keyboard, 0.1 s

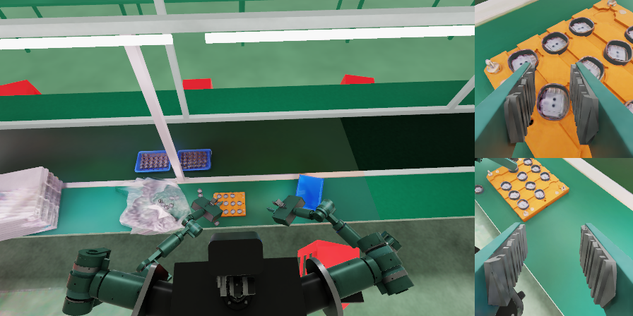R 174 1266 562, -56 69 46, 63 0 77, 39. L -115 1400 650, 47 62 63, 80 0 -59, 25. Camera 1440, 0 82 57, 100 1 0

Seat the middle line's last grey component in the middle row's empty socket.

R> x2 L> x25
